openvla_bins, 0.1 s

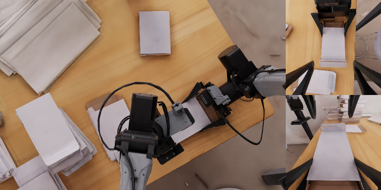R 142 56 1261, -80 56 21, -52 -83 20, 87. L 57 89 1175, 38 -4 92, 53 83 -18, 97. Camera 1264, 0 -20 -98

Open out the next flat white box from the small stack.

128 129 129 126 130 128 219 128 128 128 128 128 128 254
